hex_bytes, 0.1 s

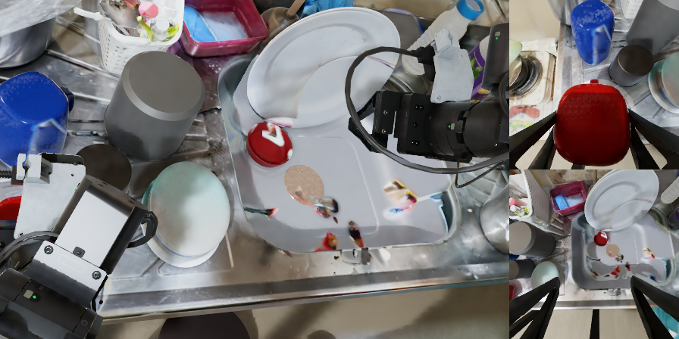R 387 480 407, -14 85 51, 98 6 17, 98. L 8 602 246, -14 77 62, 98 4 18, 81. Camera 695, 34 79 50, 92 -40 0

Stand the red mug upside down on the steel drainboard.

7FA7FE8088027F77F60017BB7F48258067F381A956
